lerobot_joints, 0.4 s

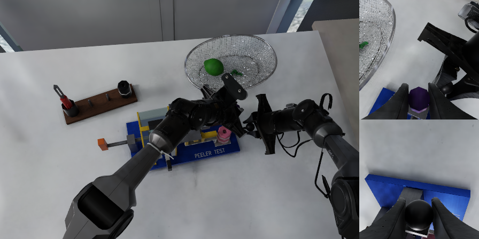R joints -1 113 -68 42 43 50, 411 -220 68, 26 42 -87, -95 -6 -31, 26. L joints -45 135 -121 -24 38 28, 433 -169 158, 36 -63 -68, -87 -50 0, 21. Camera 84 9 893, 41 -3 -91, -7 -100 0
{"right_j1.pos": -1.2, "right_j2.pos": 113.0, "right_j3.pos": -67.9, "right_j4.pos": 41.8, "right_j5.pos": 43.0, "right_j6.pos": 50.5, "right_grip.pos": 26, "left_j1.pos": -45.3, "left_j2.pos": 134.7, "left_j3.pos": -121.2, "left_j4.pos": -23.8, "left_j5.pos": 37.6, "left_j6.pos": 27.7, "left_grip.pos": 21}

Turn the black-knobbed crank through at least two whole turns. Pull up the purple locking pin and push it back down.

{"right_j1.pos": -1.2, "right_j2.pos": 113.0, "right_j3.pos": -67.9, "right_j4.pos": 41.8, "right_j5.pos": 43.0, "right_j6.pos": 50.5, "right_grip.pos": 23, "left_j1.pos": -45.3, "left_j2.pos": 134.4, "left_j3.pos": -121.3, "left_j4.pos": -23.6, "left_j5.pos": 37.9, "left_j6.pos": 27.6, "left_grip.pos": 10}
